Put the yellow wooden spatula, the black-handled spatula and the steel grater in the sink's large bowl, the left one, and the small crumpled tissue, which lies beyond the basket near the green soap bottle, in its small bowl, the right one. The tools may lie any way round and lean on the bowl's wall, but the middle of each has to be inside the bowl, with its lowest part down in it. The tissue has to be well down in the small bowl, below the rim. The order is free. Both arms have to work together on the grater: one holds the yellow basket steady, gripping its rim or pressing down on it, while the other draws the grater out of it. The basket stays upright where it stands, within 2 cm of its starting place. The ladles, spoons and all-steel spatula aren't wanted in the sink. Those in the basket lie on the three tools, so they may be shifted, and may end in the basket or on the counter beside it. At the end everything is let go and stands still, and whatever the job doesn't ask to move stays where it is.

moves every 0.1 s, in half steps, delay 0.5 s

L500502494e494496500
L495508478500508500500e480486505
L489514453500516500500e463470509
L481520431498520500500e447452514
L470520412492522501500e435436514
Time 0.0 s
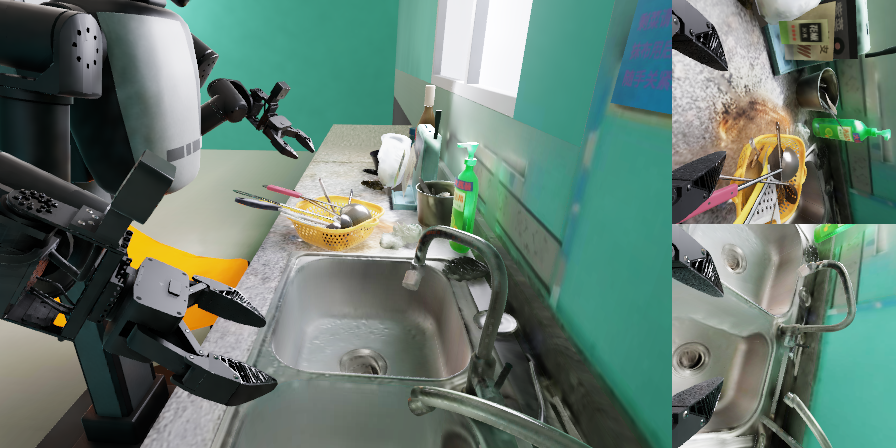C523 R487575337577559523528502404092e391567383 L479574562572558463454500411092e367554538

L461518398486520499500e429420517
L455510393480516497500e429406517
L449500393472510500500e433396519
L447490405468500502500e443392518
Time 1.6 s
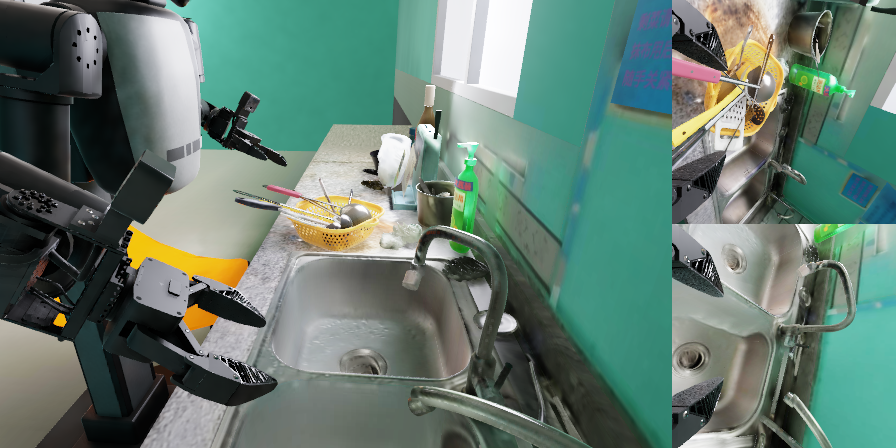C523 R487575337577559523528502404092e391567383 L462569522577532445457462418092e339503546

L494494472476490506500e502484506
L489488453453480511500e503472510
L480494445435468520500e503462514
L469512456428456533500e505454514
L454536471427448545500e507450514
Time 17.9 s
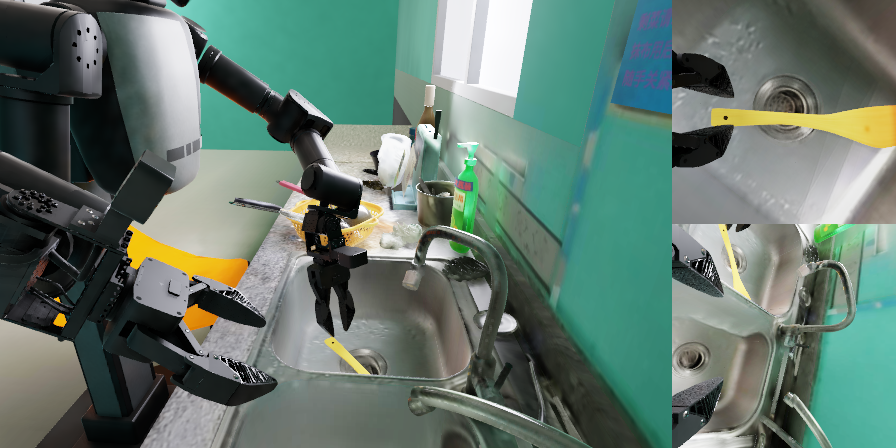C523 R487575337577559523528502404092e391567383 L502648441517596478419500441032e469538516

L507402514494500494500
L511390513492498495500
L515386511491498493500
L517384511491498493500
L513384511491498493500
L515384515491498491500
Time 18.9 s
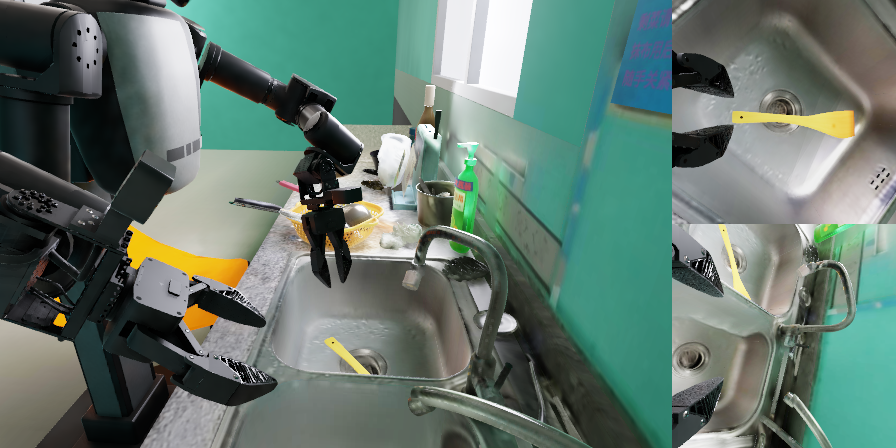C523 R487575337577559523528502404092e391567383 L501615446520594473420499440032e471529534

L501432574470480500500
L502442582470478500500
L502442582470478500500
L500442584470478500500
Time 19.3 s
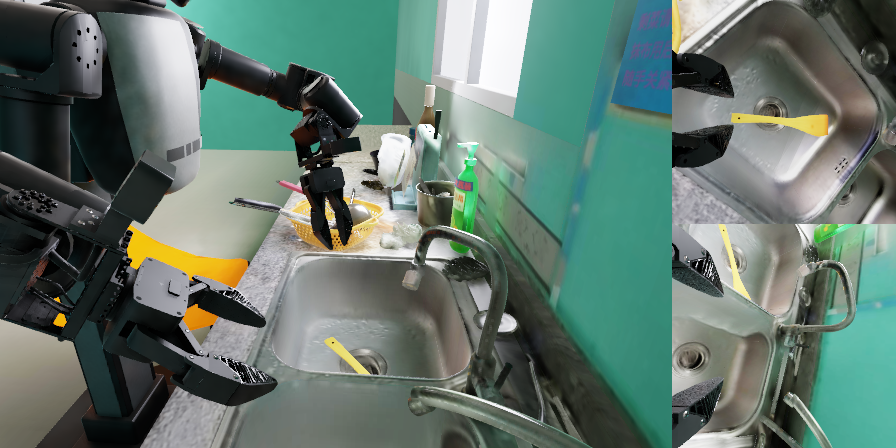C523 R487575337577559523528502404092e391567383 L502594450525590465423497437032e469522546

L502442584470478500500
L500444584472480502500
L502446586474478502500
L502446586472478500500
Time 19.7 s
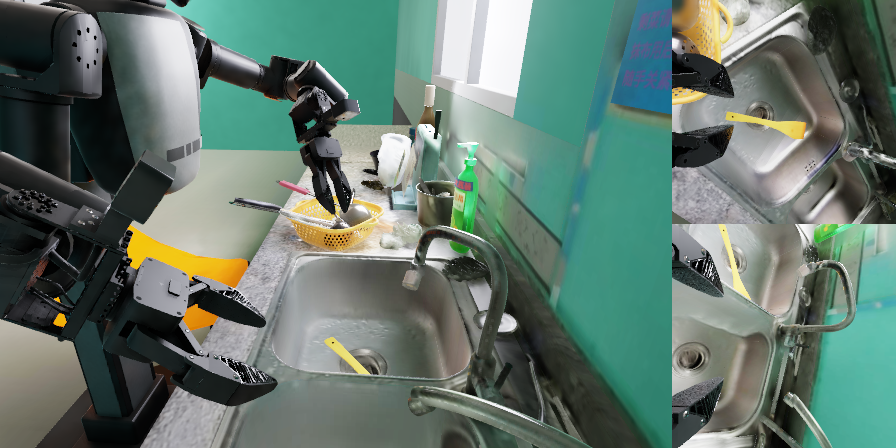C523 R487575337577559523528502404092e391567383 L502580464530581450432481429032e454516569

L498446584472478502500
L496450586474478504500
L496450584472478502500
L496452584472478502500
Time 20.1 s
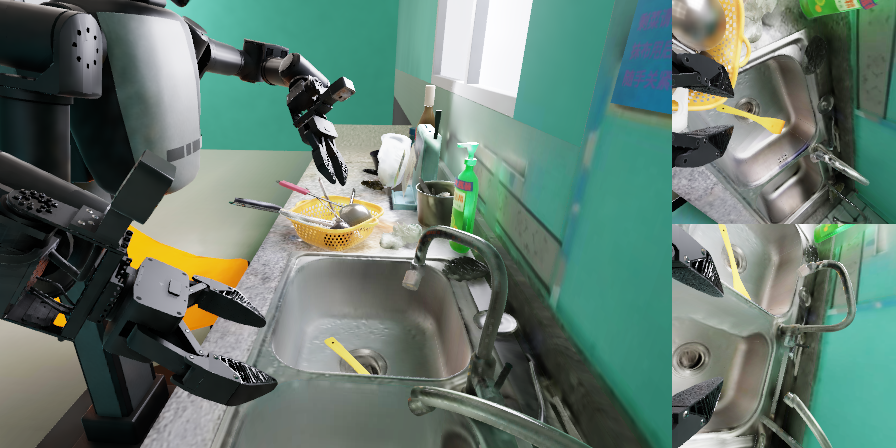C523 R487575337577559523528502404092e391567383 L502567479537568437443464427032e433504585

L496452584472478504500
L500470554484486503500
L504494526496492500500
hold
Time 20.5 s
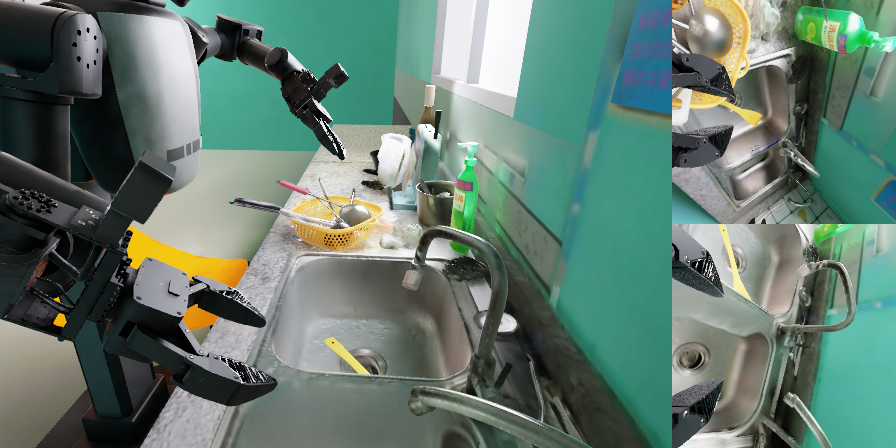C523 R487575337577559523528502404092e391567383 L502554494546554430453447429032e413488590

hold
hold
hold
hold
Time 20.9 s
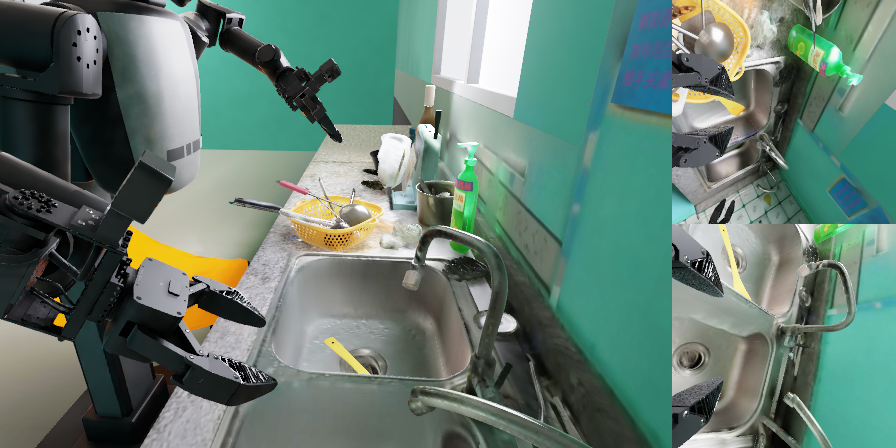C523 R487575337577559523528502404092e391567383 L502547506554544428462436433032e401478588

hold
Le500500500
L498504502498500502500e498502500
L494512502494498502500e496506500
L492520507492494505500e494508500
L486526507488494507500e492510501
L482528505487492509500e490512501
L481536511485490511500e488514501
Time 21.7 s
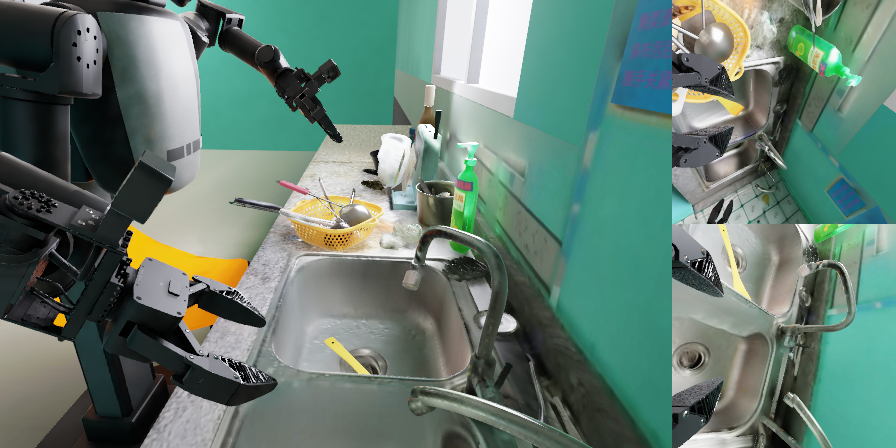C523 R487575337577559523528502404092e391567383 L502547506554543428463435433032e400478588

L477538510483490511500e488516501
L473542512481488511500e486518501
L469546512479486511500e484520501
L463550513479486513500e482522501
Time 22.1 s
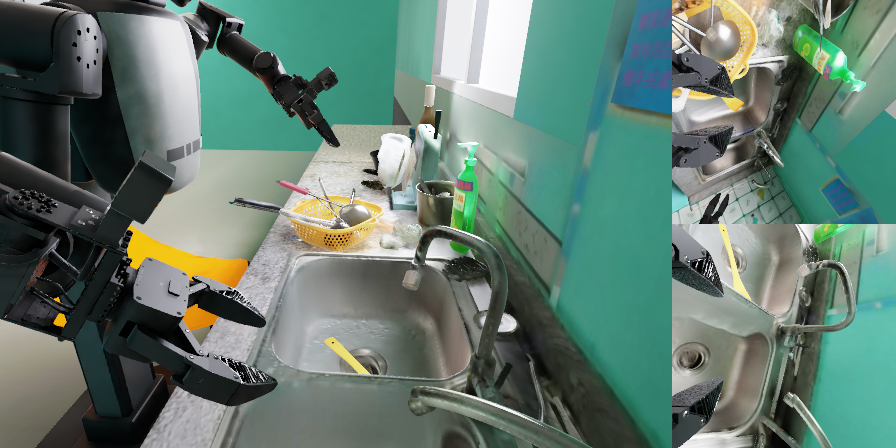C523 R487575337577559523528502404092e391567383 L500550507555540427467430437032e399480589

L459552511479484513500e482522499
L457550509479484513500e482522499
L448552506477484514500e480524499
L444552506477482514500e480524497
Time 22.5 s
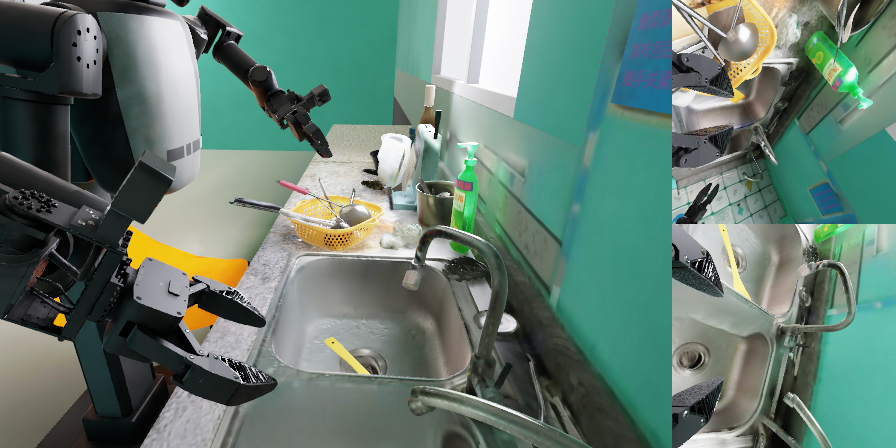C523 R487575337577559523528502404092e391567383 L495557508558534426476420445032e397483589

L440552504479482515500e480524497
L436550500479482513500e480522495
L434546499479482513500e480524495
L427546495481484515500e480522495
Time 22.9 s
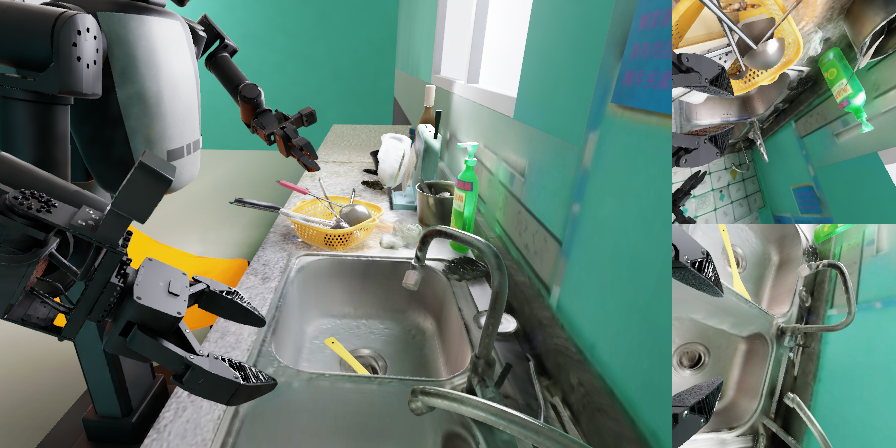C523 R487575337577559523528502404092e391567383 L487566510563527427488411456032e393488589

L427540491481484513500e480520495
L427536491483484513500e479520493
L425534487485486515500e481518493
L427528487485486513500e483518493
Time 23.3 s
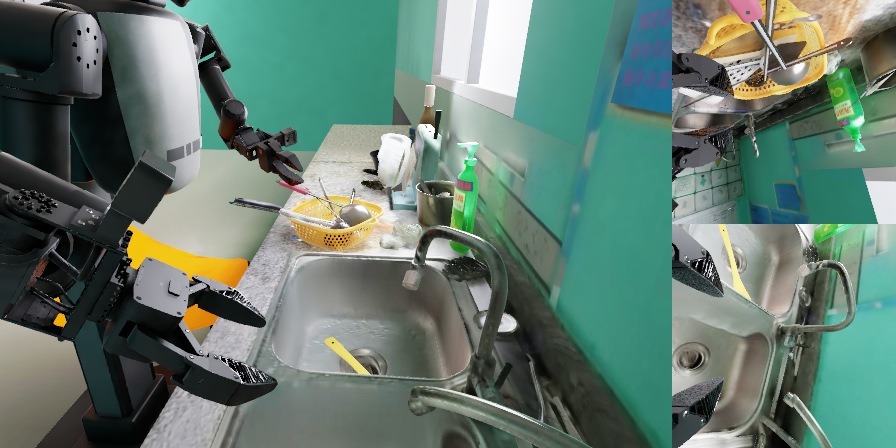C523 R487575337577559523528502404092e391567383 L476574510570521432500405470032e389492588

L429524485485486511500e483518493
L431520483487488513500e486516495
L435516484489490513500e488510495
L439510484491492511500e488510495
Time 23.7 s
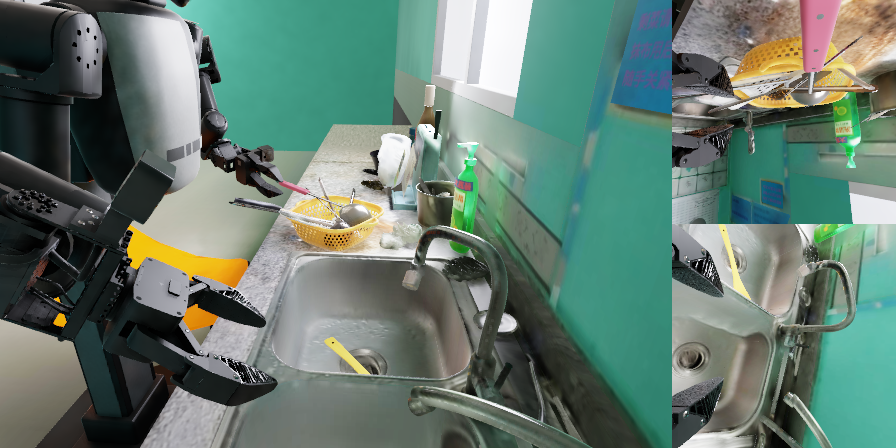C523 R487575337577559523528502404092e391567383 L462581509575519437511402483032e385496587

L445508486493492509500e490510495
L451506487493492509500e490510495
L459504487494494506500e492508497
L467504490496496504500e494506496
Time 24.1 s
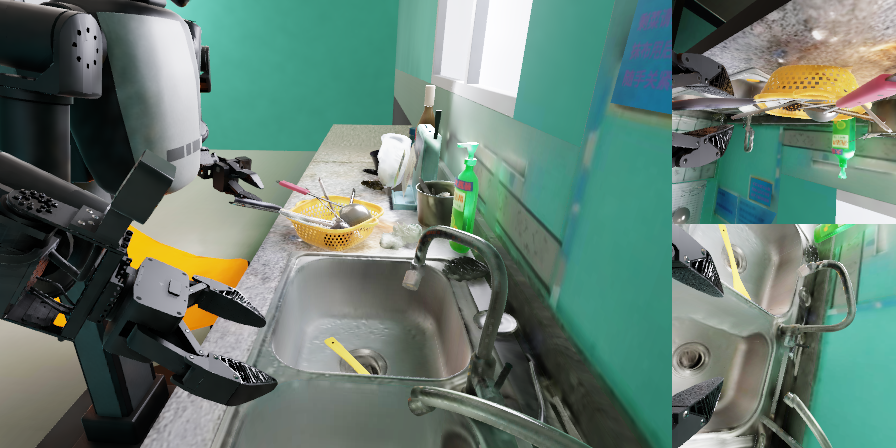C523 R487575337577559523528502404092e391567383 L449585506580519443519402494032e382499586

L476504494e496504498
L484502497498500504500e498500500
L492502501e500498500
hold
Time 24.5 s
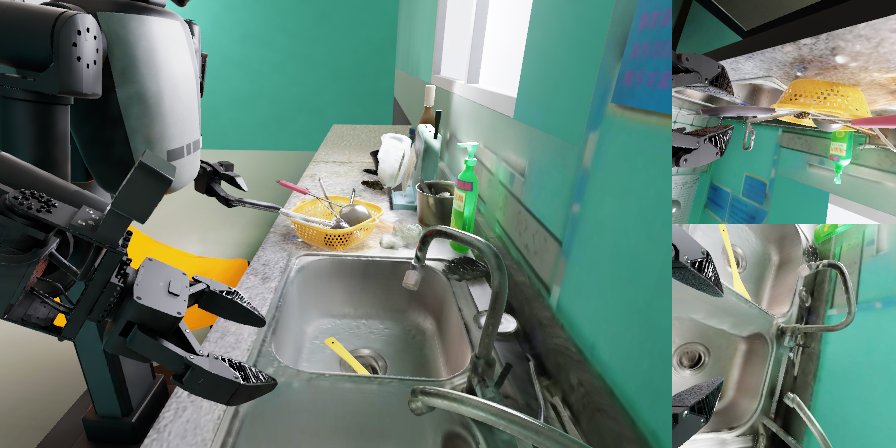C523 R487575337577559523528502404092e391567383 L439586503582520446524403501032e380501585

hold
hold
hold
hold
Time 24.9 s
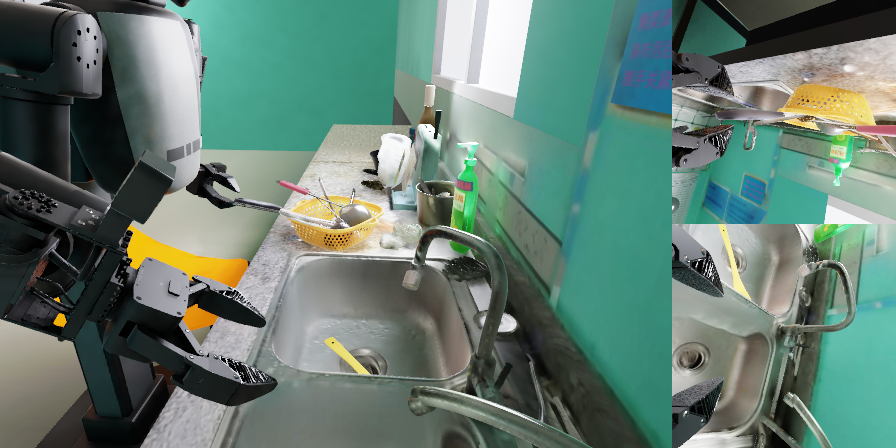C523 R487575337577559523528502404092e391567383 L435586502582521447526404503032e379502585

hold
L506502498e490504495
L524508492498498498500e469508486
L547510489e444518472
L569512485498496496500e429528459
L583508488498496494500e420538445
L584508490e419546435
L578506497504498496500e427550429
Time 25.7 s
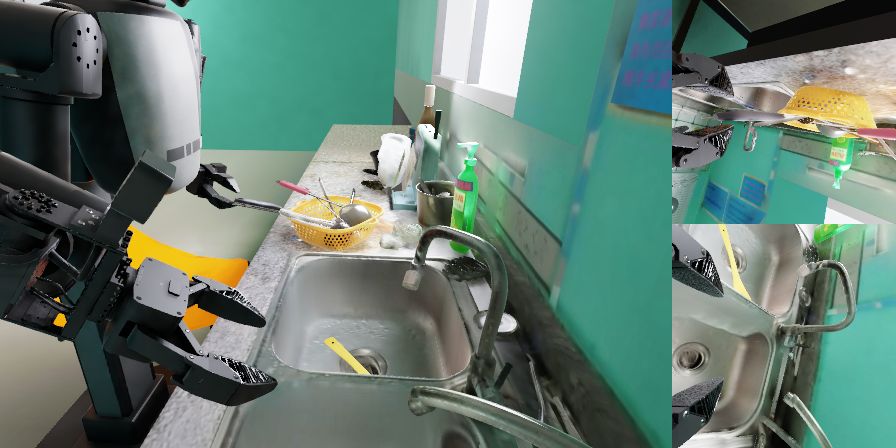C523 R487575337577559523528502404092e391567383 L435586501582521446527404504032e377502584

L566504501506500498500e441548432
L553502506506500498500e458540443
L535502508e475530462
L518500505e491514483
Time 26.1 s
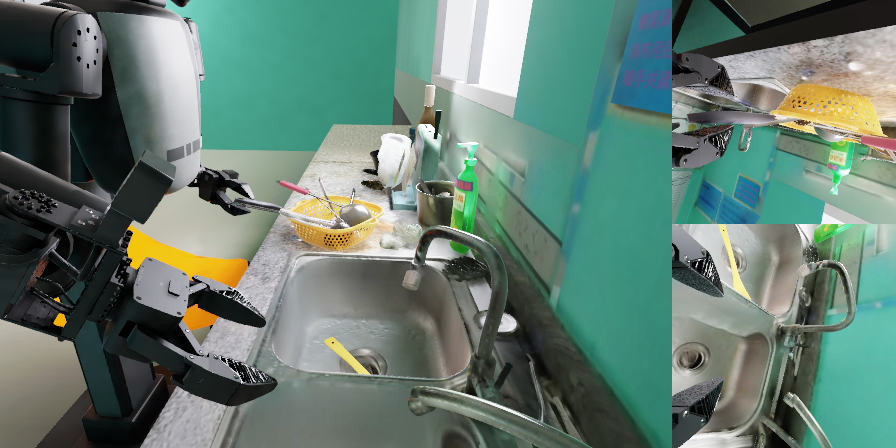C523 R487575337577559523528502404092e391567383 L446589497582520446528404506032e364507575

L506500502
hold
hold
hold
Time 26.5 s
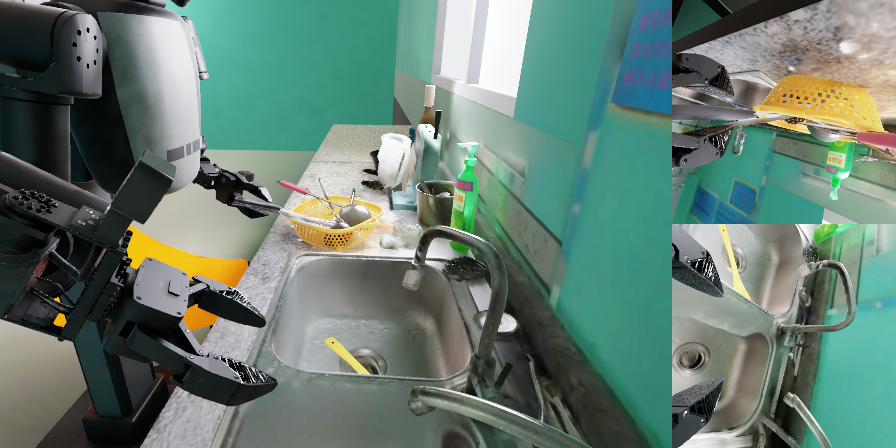C523 R487575337577559523528502404092e391567383 L457591496581521446528404504032e353515564

L502500502500500498467
L502500502500500498467
L502500500500500500476
L500500498500500500485
L500500500500500500485
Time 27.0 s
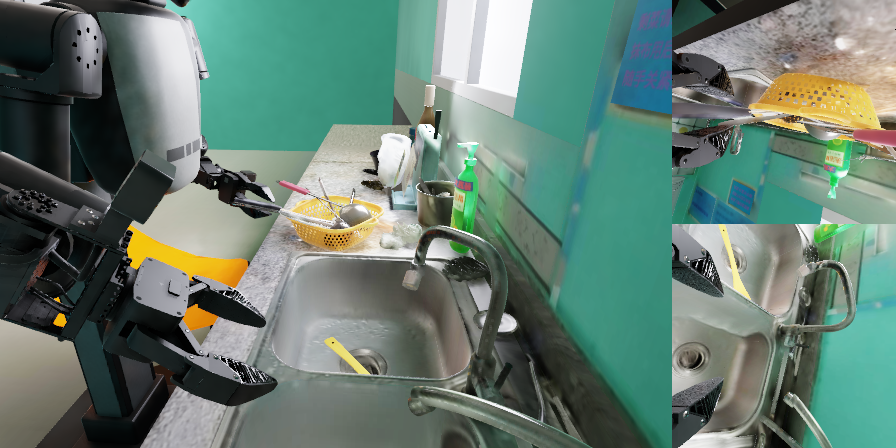C523 R487575337577559523528502404092e391567383 L458591497582521447527404503032e352517562

L500500500500500500485
hold
hold
hold
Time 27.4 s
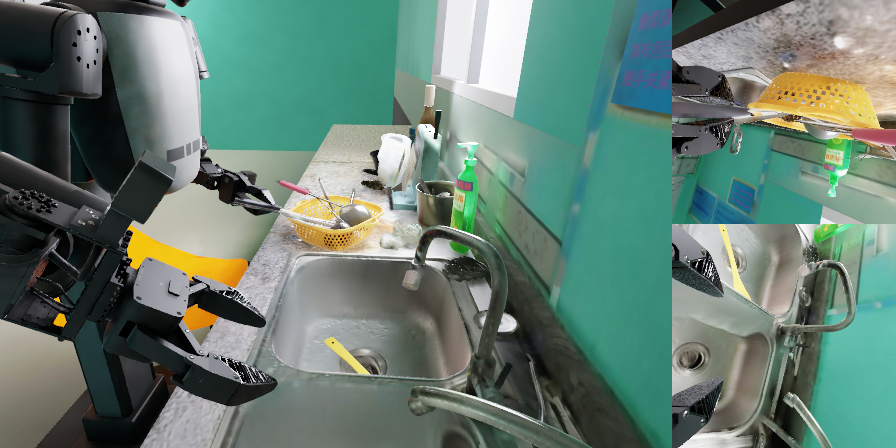C523 R487575337577559523528502404092e391567383 L459591497582520447526404503015e352516562

hold
L485488509500504502490
L467474518500510504490
L457466523500514504490
L457464523502516504490
L459464523502514504490
L459464523500514504490
L457464523500514504490
L457464523500514504490
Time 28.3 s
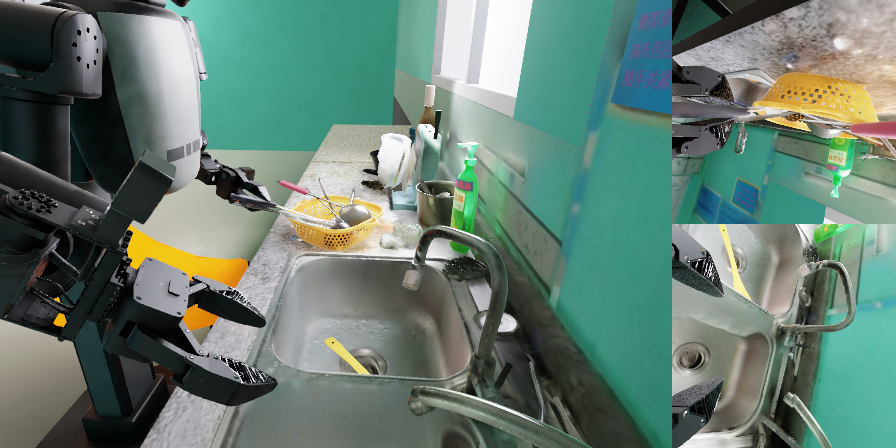C523 R487575337577559523528502404092e391567383 L454588499579522443528404502015e353510565

L459464521500514504490
L459464521500514504490
L459464523500514504490
L462464525500514504490
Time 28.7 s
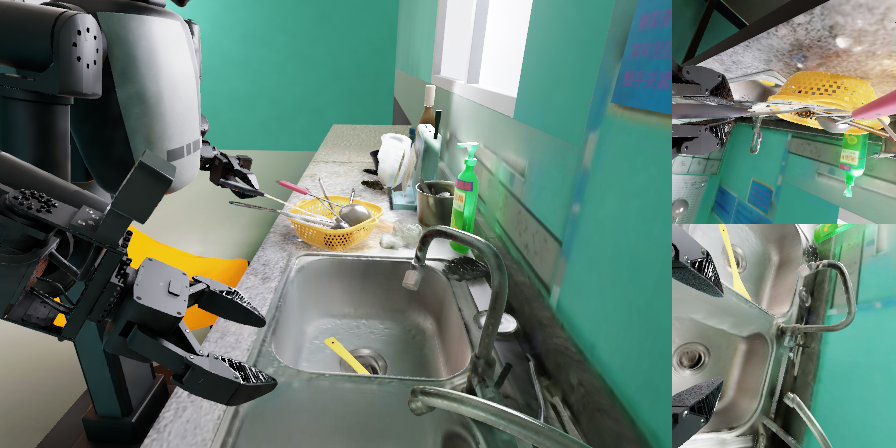C523 R487575337577559523528502404092e391567383 L446581504573525436531405499015e355497570

L462464525502514504490
L460466525502514504490
L458466525502514504490
L460468525500514504490
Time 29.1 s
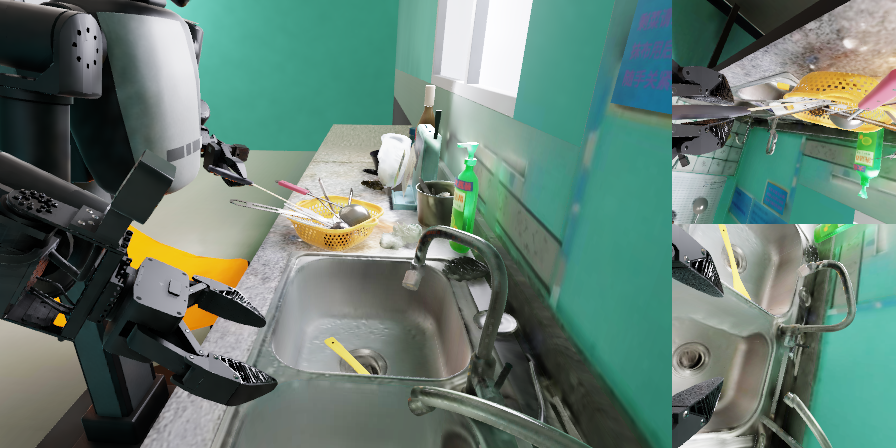C523 R487575337577559523528502404092e391567383 L438575508565527429534406496015e358485571

L464466529504514504490
L466464530506516504490
L478452536512522501490
L491444539520528499490
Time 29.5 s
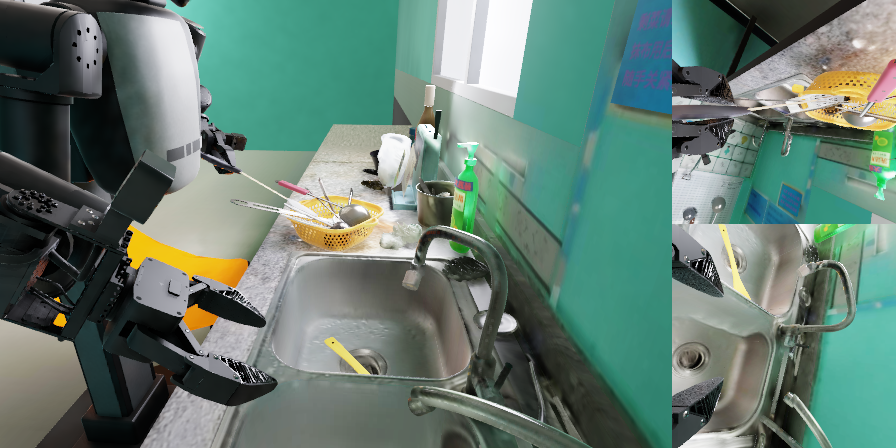C523 R487575337577559523528502404092e391567383 L430568513557528423535407492015e360474570

L510444527525530490490
L523448512525530486490
L534452492523528484490
L541456479523526482490
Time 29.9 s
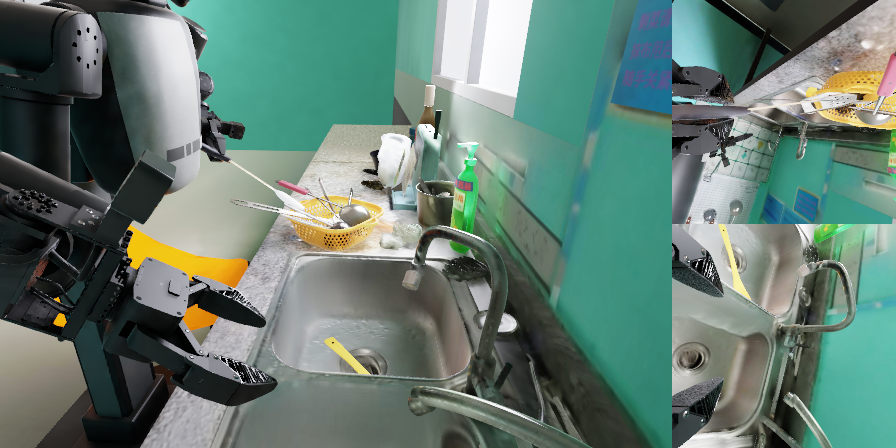C523 R487575337577559523528502404092e391567383 L422560518548532418537408486015e362465568

L542460471523524480490
L542460471525524478490
L542460469525526478490
L542460469525526478490
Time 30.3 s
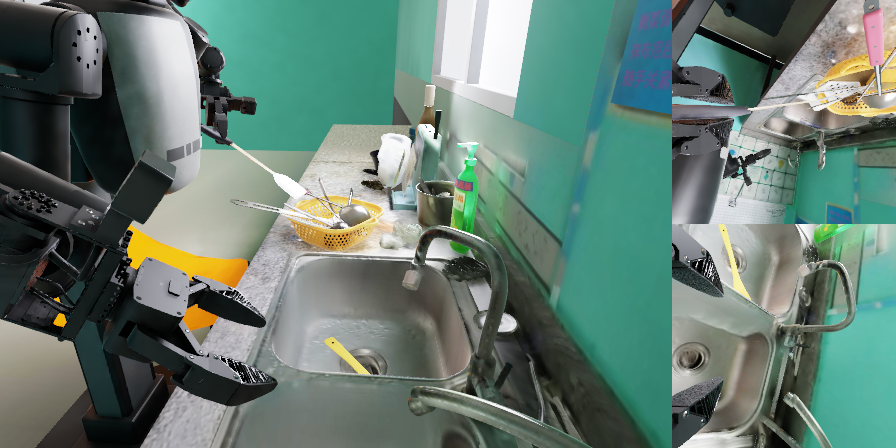C523 R487575337577559523528502404092e391567383 L425550523534543416526410464015e364454563

L542460471525526480490
L542462471525526480490
L542462471525526478490e512486493
L542462471525526478490e512488497
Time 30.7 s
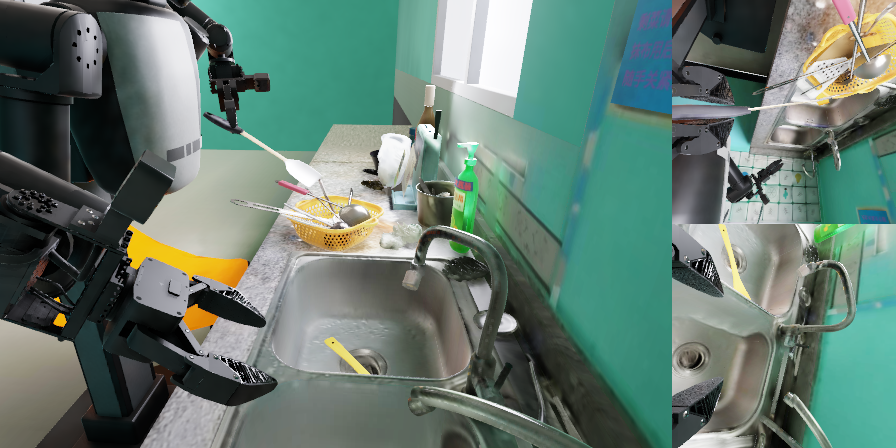C523 R487575337577559523528502404092e391567383 L433543518527553419507415447015e365449558

L542462471523526478490
L542462469523526480490
L542462471525526480490
L544462473527526480490
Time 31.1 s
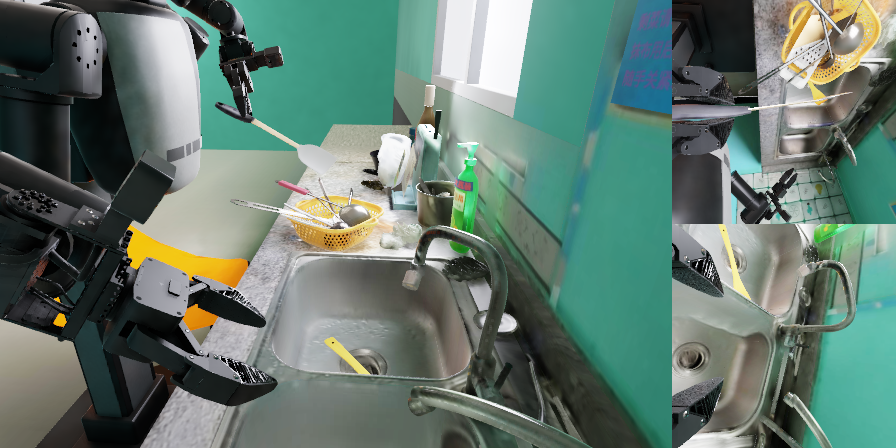C523 R487575337577559523528502404092e391567383 L442535512522562425485426434015e367444555

L527478482515516487490
L509492491504506496490e506498504
hold
hold
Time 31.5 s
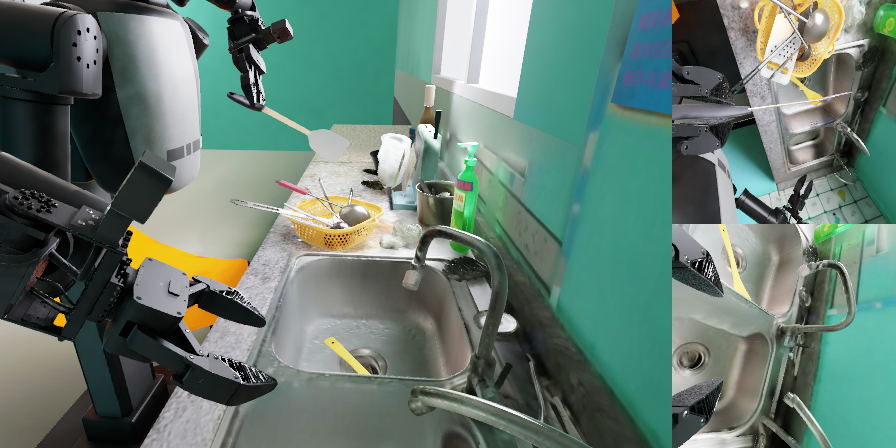C523 R487575337577559523528502404092e391567383 L451527507520571432464441428015e369441554

hold
hold
L502498500e500502502
L508500501500500498490e503508512
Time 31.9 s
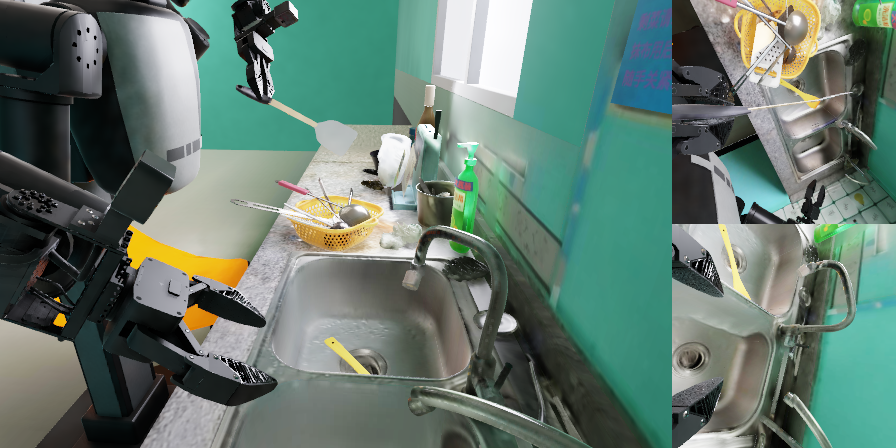C523 R487575337577559523528502404092e391567383 L455524504519575437453451426015e373438553

L516502505498500496490e506514526
L524502506496498494490e511524539
L533504512495498492490e513532549
L539508511493498492490e522540559
L547512511493496492490e531550566
L551518509493496492490e537560572
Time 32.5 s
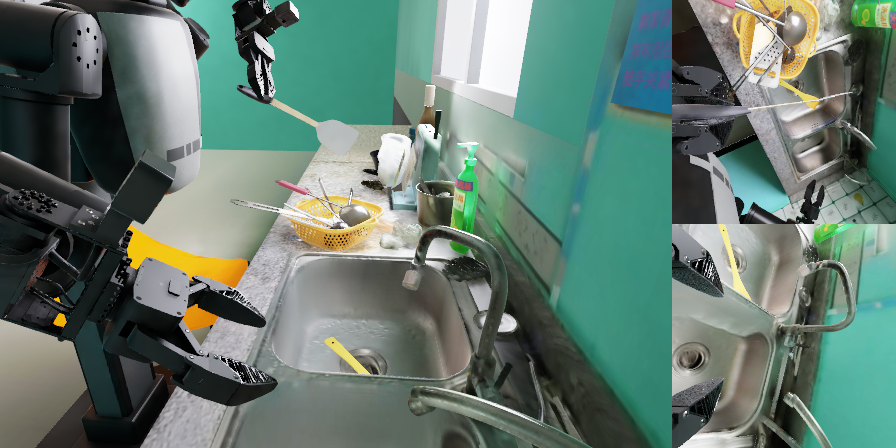C523 R487575337577559523528502404092e391567383 L457524504520575437453451427015e373440555

L555524506491498493490e547568573
L558532500492498495490e557574572
L562540494494498496490e569582567
L563546486494498498490e578588561
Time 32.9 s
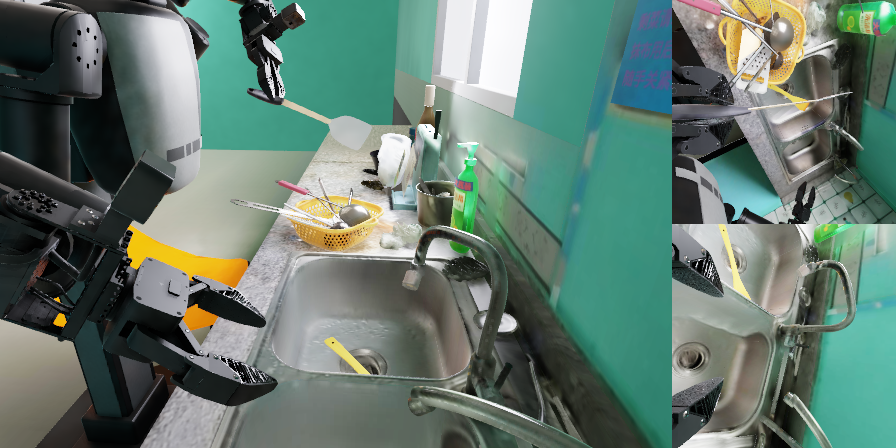C523 R487575337577559523528502404092e391567383 L464525507525572435451452427015e377446565

L565554478e586594552
L562564468e595598542
L559572454500504502490e602598529
L552578440502506502490e611596512
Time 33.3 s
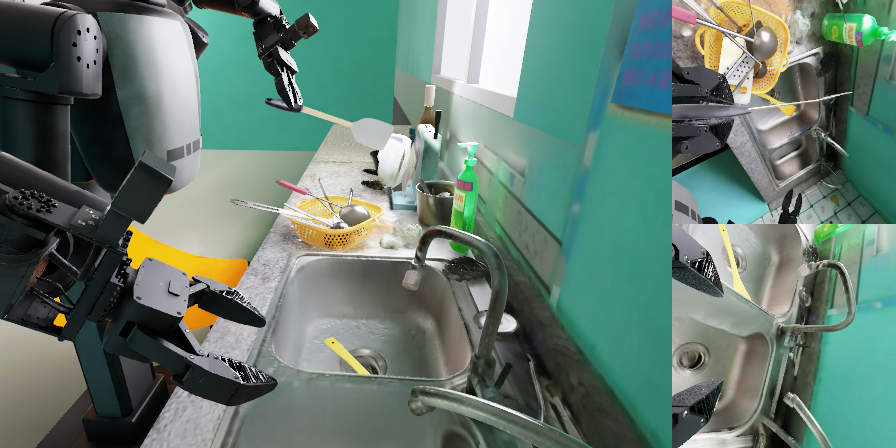C523 R487575337577559523528502404092e391567383 L476531508530568434451452428015e387460579

L547580429504508502490e614594498
L541580419508510503490e617588484
L532580412512512503490e620580468
L524580406514516501490e617574454
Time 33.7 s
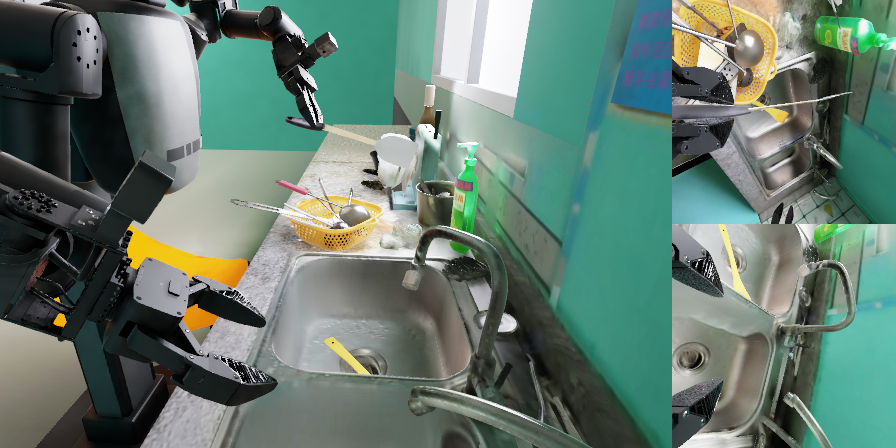C523 R487575337577559523528502404092e391567383 L489542504532567433451451427015e404478588

L515578401516516499490e610568442
L509572401520516497490e606558433
L503564400520518495490e599548425
L499556404521520491490e591538420
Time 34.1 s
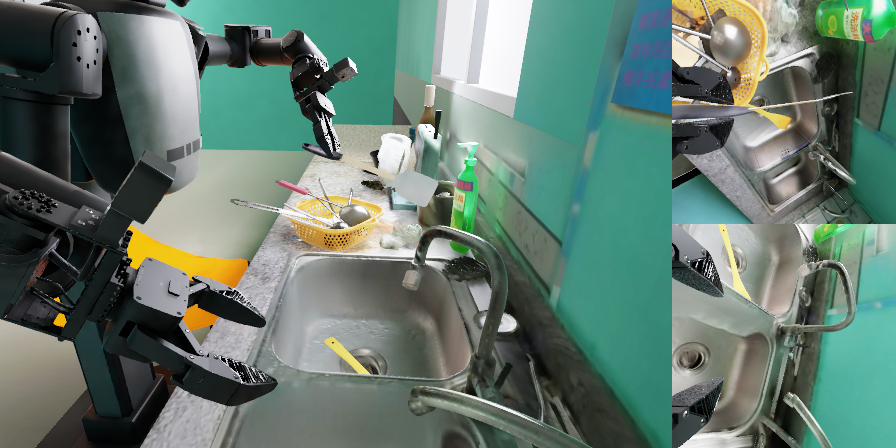C523 R487575337577559523528502404092e391567383 L499558491528572436448455427015e427496587

L496552412521520489490e580530416
L492542416521518489490e570524417
L493536426521516489490e561518418
L491528430517516487490e551512422
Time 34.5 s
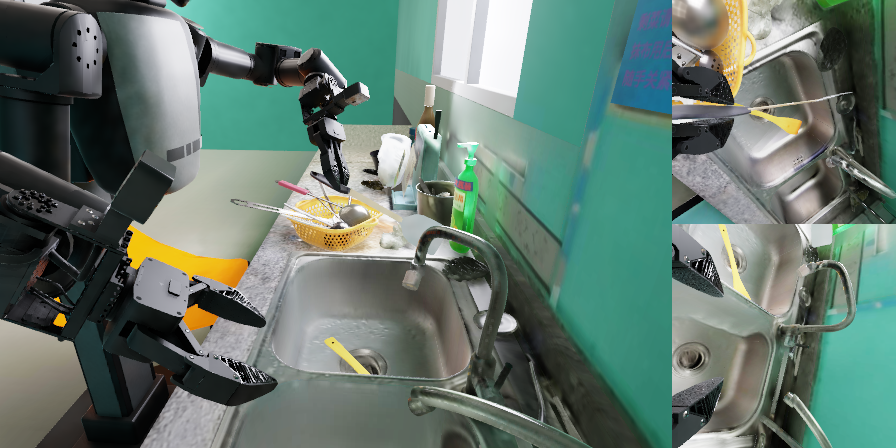C523 R487575337577559523528502404092e391567383 L503573472524579444440466427015e448509576

L492524442515514487490e540508433
L493518452513512487490e532506442
L495514462511510489490e525504450
L496510474509508491490e517502463
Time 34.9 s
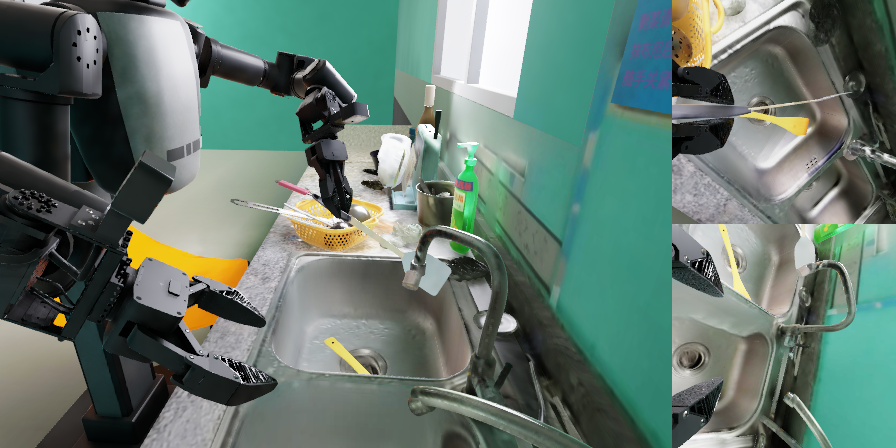C523 R487575337577559523528502404092e391567383 L503583456524585454430482431015e464515560

L497506486506506496490e510500477
L500502494e503500492
L502502500
hold
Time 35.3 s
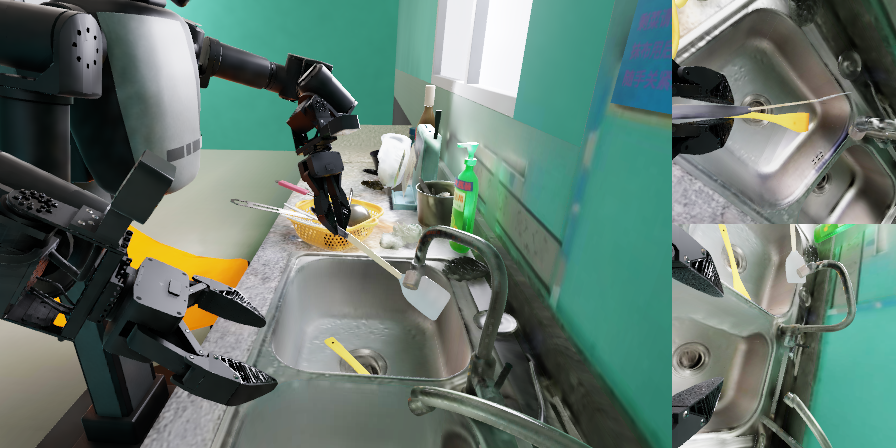C523 R487575337577559523528502404092e391567383 L502587445528587460423496436015e471517547

hold
hold
L500514496e502506494
L503552488502498506490e504516478
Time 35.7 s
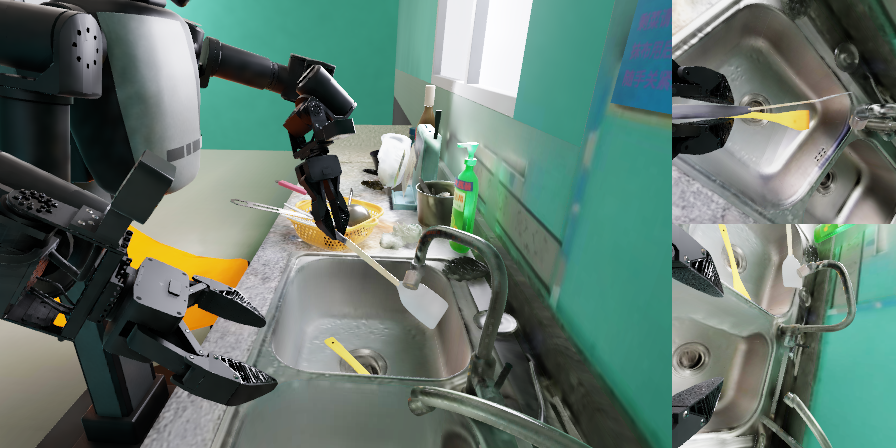C523 R487575337577559523528502404092e391567383 L502588442529588462421499439015e473517543

L501606482507496514490e507528455
L499650482511496517490e506540437
L493676488513498515490e501546426
L490684501515502513490e497548422
L489676513517506509490e493546422
L493650519516506503490e489540429
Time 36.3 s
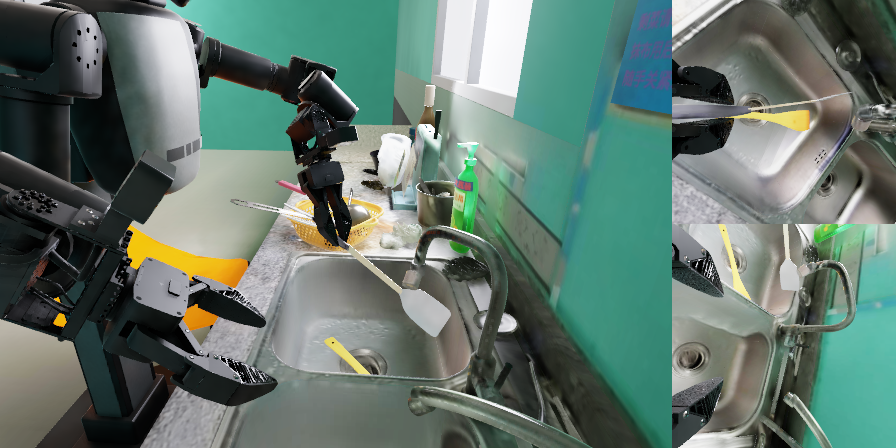C523 R487575337577559523528502404092e391567383 L503594440528589463421498438015e474519540

L491614521514506501490e488530443
L491572519510506501490e492520464
L495532510506504502490e495510484
L494512506
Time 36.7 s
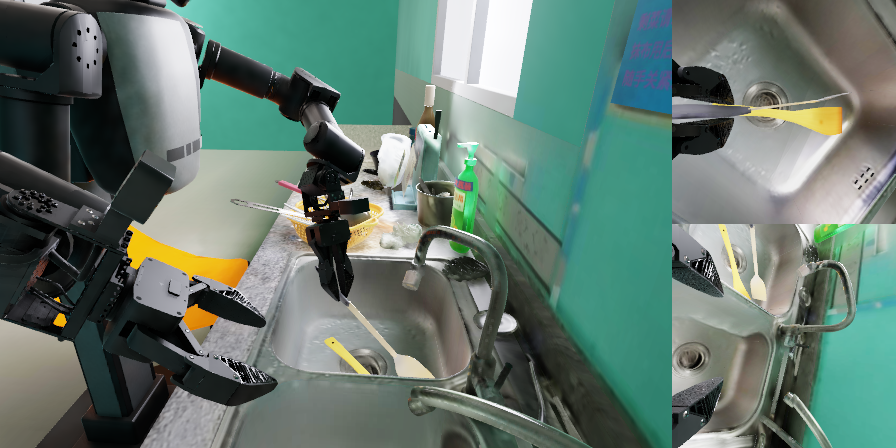C523 R487575337577559523528502404092e391567383 L503626437519593469421496438014e474527526

L494504502
L494504502
L496504502
L496504502
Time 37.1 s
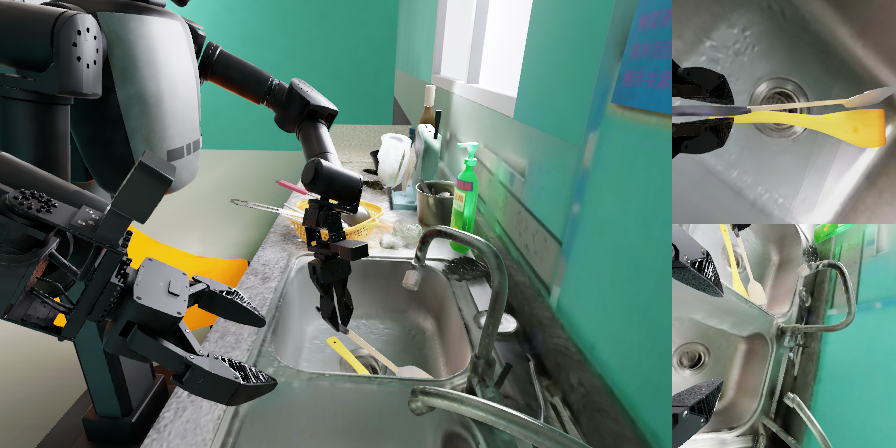C523 R487575337577559523528502404092e391567383 L503645440518595476419500441014e473532516

L496502500
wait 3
L498500500500500500527
L500500500500500500527
L500500500500500500524
L500500500500500500510
hold
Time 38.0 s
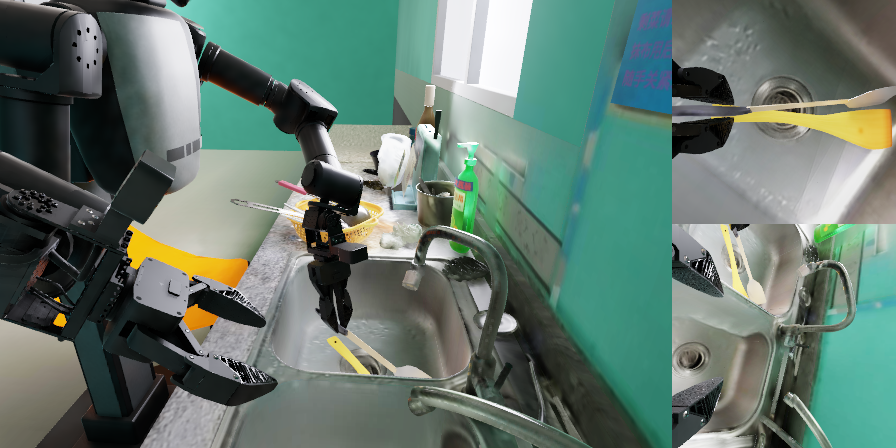C523 R487575337577559523528502404092e391567383 L502646440517596476419500442013e472532515

hold
hold
hold
L496472506
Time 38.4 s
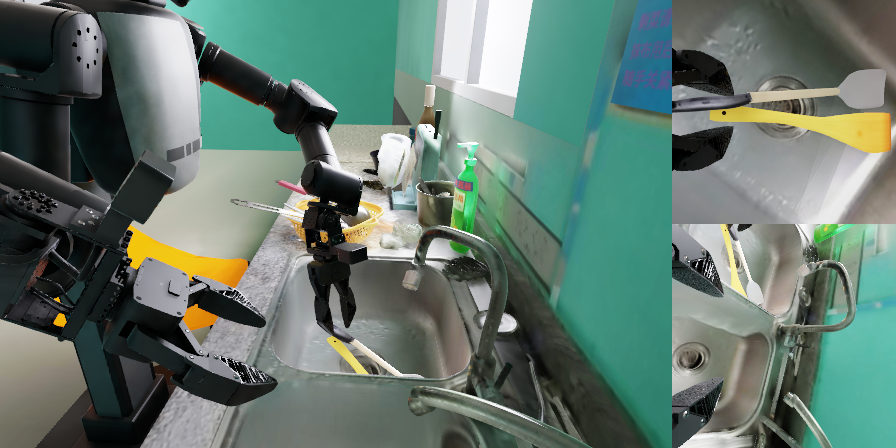C523 R487575337577559523528502404092e391567383 L502646440517596477419500442038e472532516

L493444513
L503412512496498496500
L507396510496498496500
L509386507496498496500
L514382503494498494500
L516380505494498494500
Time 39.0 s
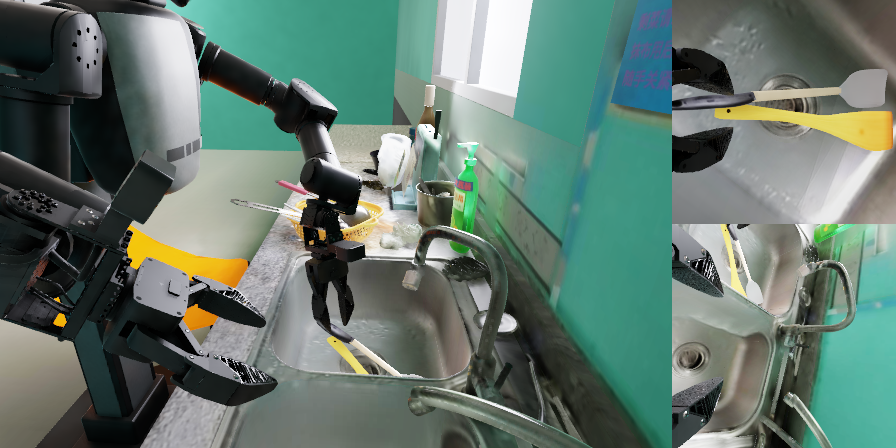C523 R487575337577559523528502404092e391567383 L501643442516596477419500442039e473531518

L515380507496498496500
L517380511496498496500
L519382515494498494500
L529396538494498494500
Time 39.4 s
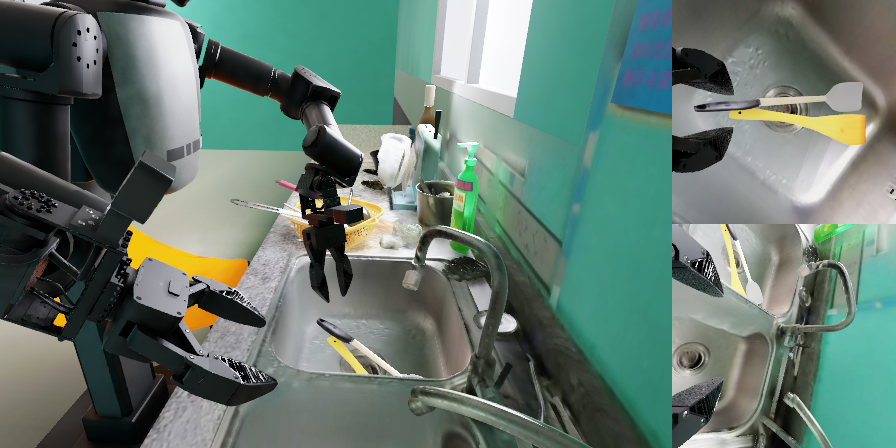C523 R487575337577559523528502404092e391567383 L500624444518595476420500440039e475523528

L536408560492498497500
L544418579490498499500
L544424583490498501500
L548426587492498501500
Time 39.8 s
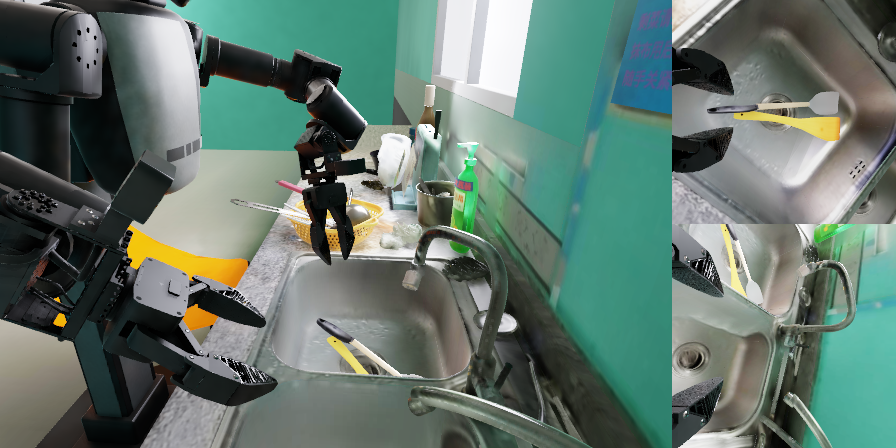C523 R487575337577559523528502404092e391567383 L502601446520594473421499439039e477514536

L548426585492498499500
L550426587490496499500
L548426587490496499500
L548426589492496499500
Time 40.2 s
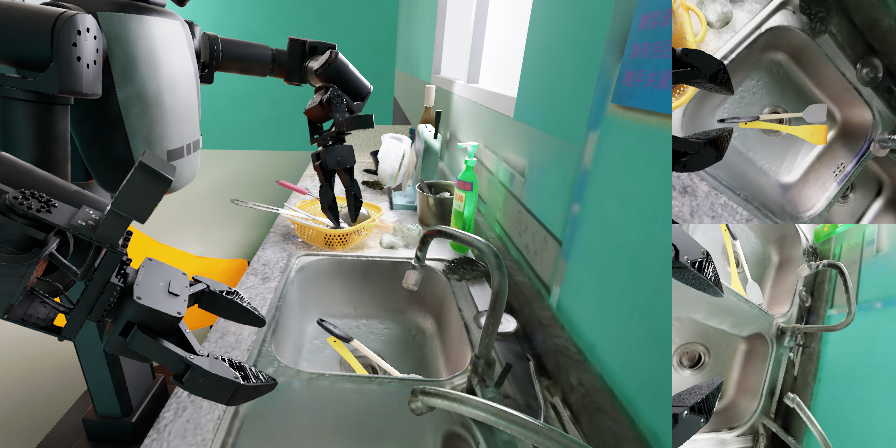C523 R487575337577559523528502404092e391567383 L507584458519593467421495439039e473505549

L546426587492496499500
L546426587490496499500
L546426587490496499500
L546426587492496501500e470460526
